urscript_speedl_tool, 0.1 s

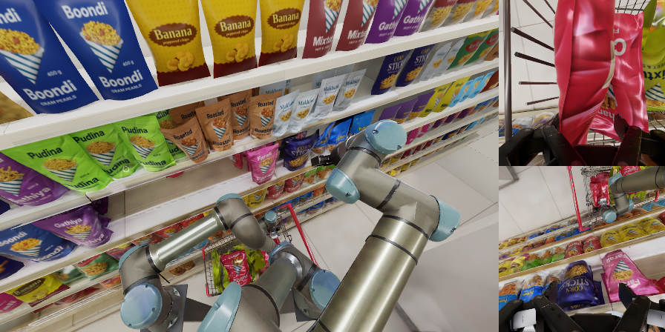R 279 547 454, -3 87 48, -100 0 -7, 87. L 132 1404 498, 7 100 1, -96 7 -26, 75. Camera 972, -1 77 63, 100 2 0

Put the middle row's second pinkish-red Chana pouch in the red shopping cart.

speedl(in_tool([0.000, 0.000, 0.000, 0.00, 0.00, 0.00]), a=5) # right
rq_move(1) # right
speedl(in_tool([-0.001, 0.001, 0.013, 0.00, 0.00, 0.00]), a=5) # left
rq_move(34) # left
